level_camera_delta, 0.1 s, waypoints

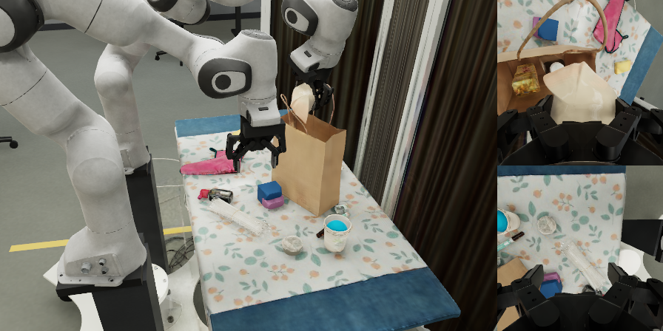R 17 558 849, 0 100 0, -97 0 -24, 85. L 169 480 1098, -14 91 40, -54 -41 74, 76. Camera 818, 0 55 84, 100 0 0

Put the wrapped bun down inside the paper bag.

R500500500500500500501 L502532498500499501499
